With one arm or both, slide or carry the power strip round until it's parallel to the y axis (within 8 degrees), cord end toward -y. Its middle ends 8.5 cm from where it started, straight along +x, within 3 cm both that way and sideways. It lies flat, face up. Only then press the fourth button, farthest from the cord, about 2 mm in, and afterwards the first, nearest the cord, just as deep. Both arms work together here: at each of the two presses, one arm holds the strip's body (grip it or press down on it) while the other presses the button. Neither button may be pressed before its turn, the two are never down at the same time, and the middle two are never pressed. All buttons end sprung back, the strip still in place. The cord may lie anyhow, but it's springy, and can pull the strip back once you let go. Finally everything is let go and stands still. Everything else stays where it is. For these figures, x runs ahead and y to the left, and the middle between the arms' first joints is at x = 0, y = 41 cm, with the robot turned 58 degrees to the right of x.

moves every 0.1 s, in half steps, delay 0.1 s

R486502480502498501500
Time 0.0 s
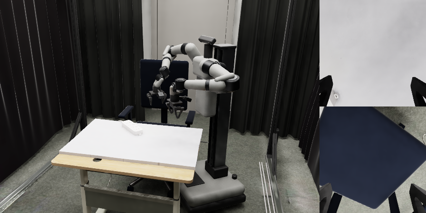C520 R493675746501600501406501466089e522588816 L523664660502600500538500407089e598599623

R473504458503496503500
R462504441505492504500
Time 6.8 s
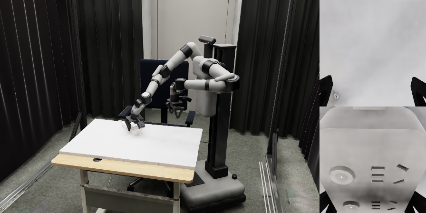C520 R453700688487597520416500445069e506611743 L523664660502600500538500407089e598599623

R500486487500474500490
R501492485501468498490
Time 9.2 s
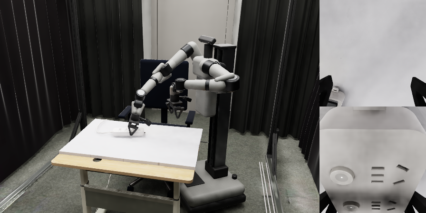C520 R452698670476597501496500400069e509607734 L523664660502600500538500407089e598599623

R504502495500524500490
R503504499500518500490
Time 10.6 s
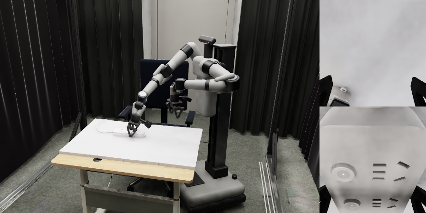C520 R453700669476597504483500401089e510609733 L523664660502600500538500407089e598599623

hold
hold
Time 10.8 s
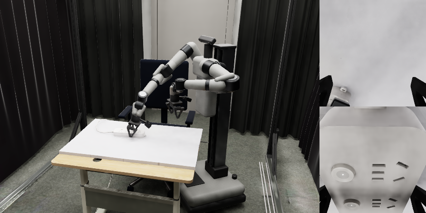C520 R453700669476597504483500401089e510609733 L523664660502600500538500407089e598599623

hold
R500490500 L495502502502498501460
R500478500 L489504502504494501460
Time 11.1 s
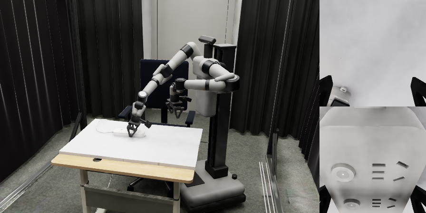C520 R453699669476597503483499401089e509608734 L522663660502600501537500407082e598600623

R497468501 L483504505503492503460
R496468505 L484506503504492501460e493492502
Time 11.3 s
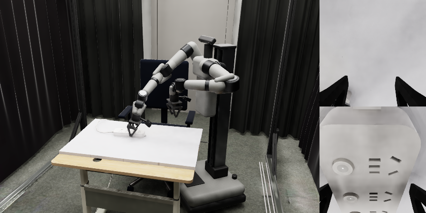C520 R453696668476597503484499401089e508607735 L521664660501600502540501408038e597600623

R495482507 L490506503504496501463e493482502
R494482506499506497500 L480500501502492505480
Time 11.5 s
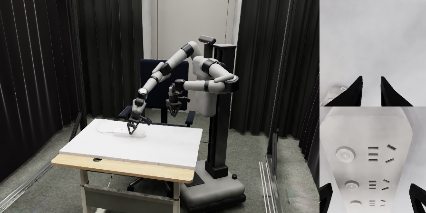C520 R453693668476597503484498401089e508606737 L521666661502600504541503409000e597600623

R494478504495512496500 L470498502504488506500
R490472505493514495500 L468508505509486505500
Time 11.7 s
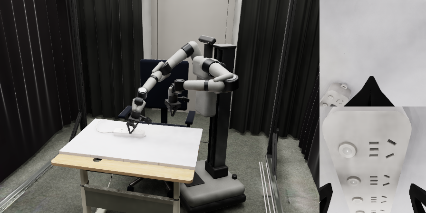C520 R453692669478598501480497402089e507605738 L518665661499600505545504411000e596600624

R490472505493512495500 L469508508509486505500
R490482505493512495460 L473510509507486505500e489504502
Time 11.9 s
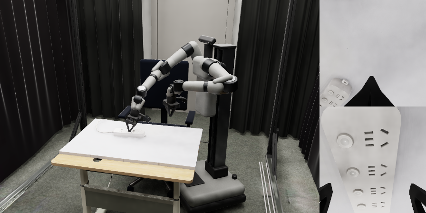C520 R452690669479598500477495403089e506604739 L516665662498600507548507413000e595601624

R489486502491514495460 L472510507507486505500e489500502
R491490501489516494460 L470506506507488505500
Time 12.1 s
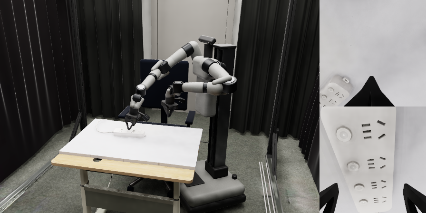C520 R451688669481598498472493404064e506604741 L513667663496599509553510416000e594602624

R491492501489516494460 L464504504508486507500
R496496501493508495462 L477504504505492504500
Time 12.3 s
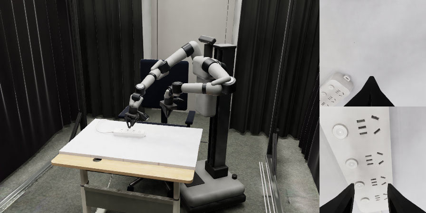C520 R450687669482598496467490406029e505603742 L510668663494599511556513418000e593603624

R494496500493508495479 L481506506506492502500
R495492496489512494500 L475508506507488505500
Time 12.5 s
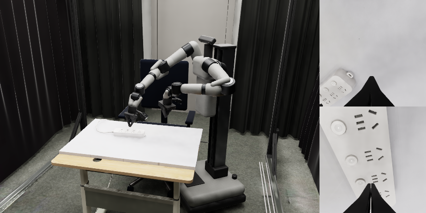C520 R449686670484598495464489407000e505603743 L508668664492599513558515420000e593605624

R492492497487516495500 L472512507507486505500e490510503
R489494500489516496500 L470510506509486505500e489510502
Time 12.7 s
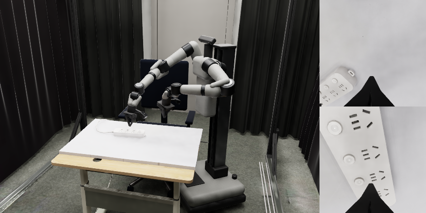C520 R449685669485599492459486410000e504603743 L506669664491598515562518423000e592606624

R494498500493510495500 L481506506506492502500
R494498498491508495500 L479504505505492504500
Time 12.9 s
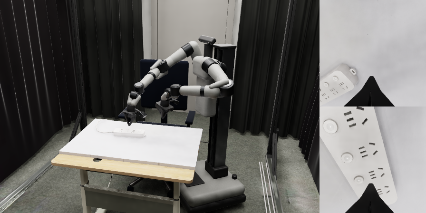C520 R448685670486598490455484412000e504604745 L503670665489598517564520426000e591607625

R495498496489512494500 L475506506507488505500
R489498500489516496500 L470508506507486505500
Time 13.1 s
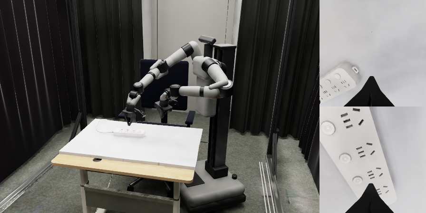C520 R448684669488598488452483414000e504604745 L501670665487597518566522429000e590608625

R490496498487516495500 L471512509507486505500
R495496496491510497500 L481508506506490502500
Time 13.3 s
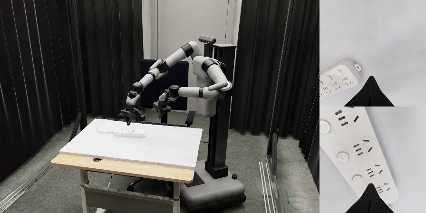C520 R447684669489598484445480419000e503604746 L498671666484597520570525433000e589611625

R494498498491510497500 L481508506508492503500
R493500495489512494500 L475508506507488505500
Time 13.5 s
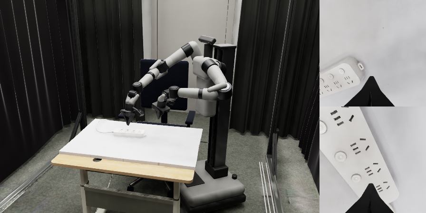C520 R446684669489598482443479420000e503604747 L497672666483596521571527435000e589612625

R490500498488514493500 L471510509509486505500
R489502500487516495500 L469510508509486505500
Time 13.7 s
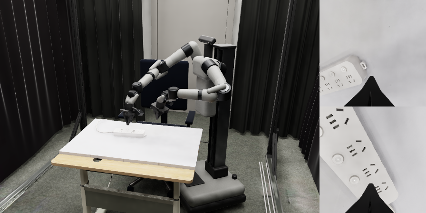C520 R446683669490597479440478423000e503605748 L494672667481596523574529439000e588614626

R493502502492510497500 L480508503506490502500
R494502498492510497500 L480506503506490502500
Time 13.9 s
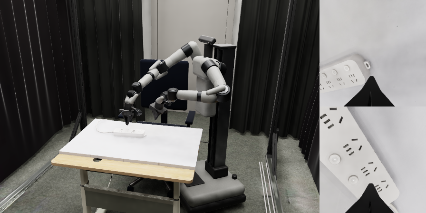C520 R445684669491597477436476427000e503606749 L492673668479595524576532443000e587616627

R493500495489514494500 L475506504507488505500
R492502497488514493500 L470510506509486505500
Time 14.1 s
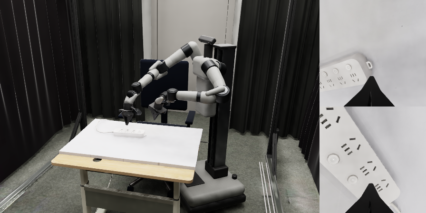C520 R445683669491596475433475430000e503606749 L490674668477594525577533446000e587617627

R489504500487514495500 L468510505507486505500
R494504500492510497500 L480506503505490504500
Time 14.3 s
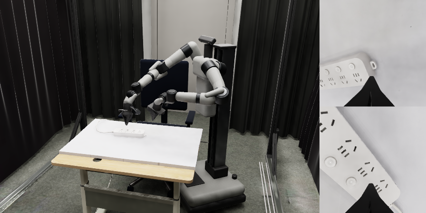C520 R443684669492595470428474436000e502607750 L486675669474593527580536452000e586620628

R494504498492510497500 L479504505505490504500
R493502495489512494500 L475508506507488505500
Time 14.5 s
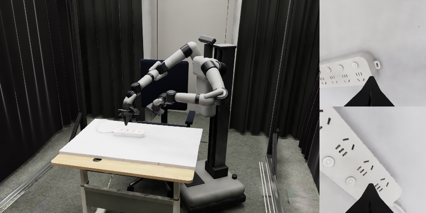C520 R443684669492595469426474438000e502608751 L485676669473592527581537455000e585622629

R491504497488516493500 L469508508509486505500
R489506500487516495500 L470510506509486505500
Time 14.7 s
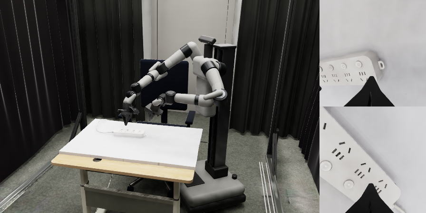C520 R442684668493593465422473443000e502609751 L482676670470591528582540459000e584624630

R493506502492510497500 L480506503505492504500
R494506500492510497500 L480508503505492504500
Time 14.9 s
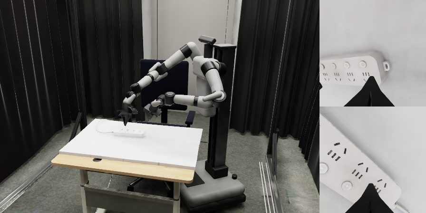C520 R442685669492593463420472447000e502609752 L480677670468590529583542462000e583625630

R492502497489512496500 L473512503505488504500
R492504497489514494500 L472514507508486503500
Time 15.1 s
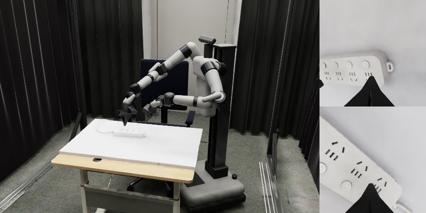C520 R441685669492592461418472450000e502610752 L478678670466589529583543465000e583627631

R491506501489516494500 L474514508509486503500
R492504499491512497500 L479510505507490505500
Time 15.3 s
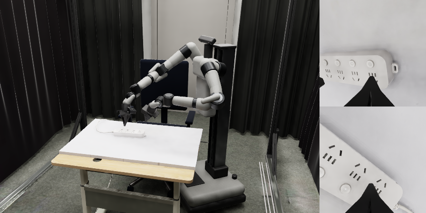C520 R441685668492591458415472455000e502611753 L475679671463588530584545471000e581629632

R494506500492510497500 L483516505503492503500
R494504500492510497500 L482516504503492503500
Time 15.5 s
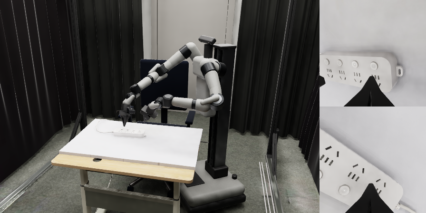C520 R440686669492589456413472460000e502612753 L473680671461587530585547475000e581631634

R494504498492508497500 L485518507506494502500
R494506500492508497500 L488520509504494499500
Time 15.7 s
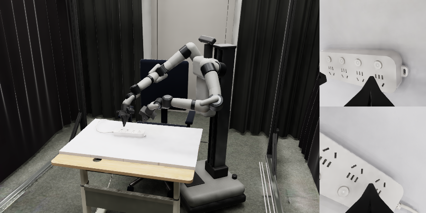C520 R440686668492588454411472463000e502613753 L471681671459586530585548477000e580633635

R494506500494508498500 L489518507504494501500
R496506501494508498500 L489516507504496501500
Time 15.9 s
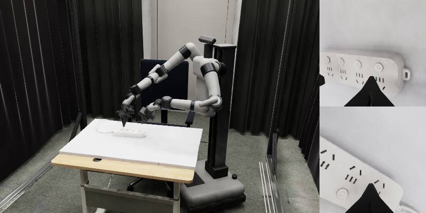C520 R440686668492588453411472465000e502614754 L470682672459586530585548479000e579634635

R496504501494508498500 L492516505502496501500
R496504501496506499500 L492514505502496501500
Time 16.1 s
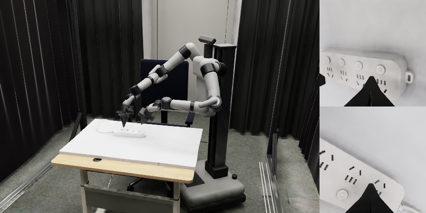C520 R439687668491587452410473467000e502614754 L469683672458585530585549481000e579635636

R494502500496506499500 L493512508
R494500498496504499500 L494512504502496501500
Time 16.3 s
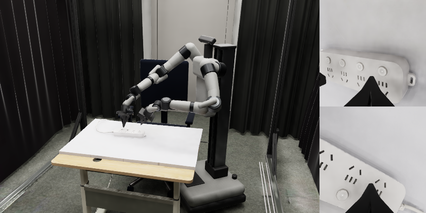C520 R439687669491587451409473469000e502615754 L468684672457585530585549482000e578635637

R496504499496504499500 L496512505
R498508499496504499500e502516505 L496514505
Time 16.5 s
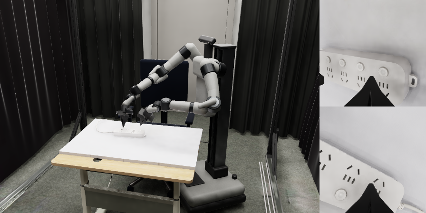C520 R439687669491587451408473470000e502615754 L467685672456585530585550483000e578636637

R501508498494506498500e502516505 L496514505503498499500
R501508498 L496512505
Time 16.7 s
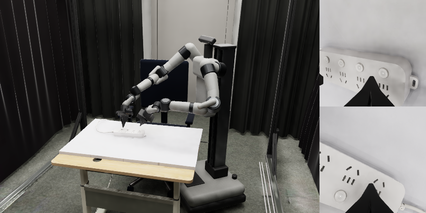C520 R439688668491585449408474472000e503616755 L467686672456585530585550484000e577637638

R495508502497504501500 L495512507
R497510501498504499500 L496514505502498501500
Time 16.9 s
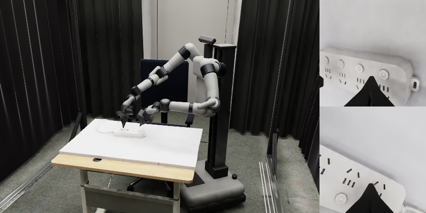C520 R439688668490585449407473473000e503617755 L466687672456585530585550485000e577637638

R500510500496504499500 L497512508
R497508501496506499500 L497512508
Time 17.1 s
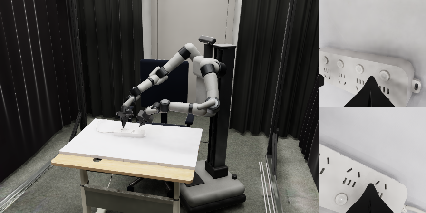C520 R439689668490585448407474474000e503617755 L466687672456584530585550485000e577638639

R498508499496506499500 L496514505
R496504499 L497512503502498501500
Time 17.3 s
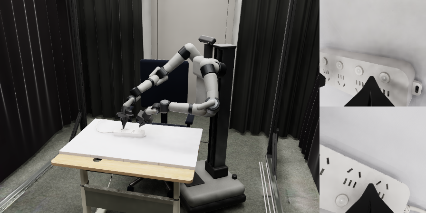C520 R439690668490585448407474476000e503618755 L465688672456584530585550486000e577638639

L500506506
L502504507
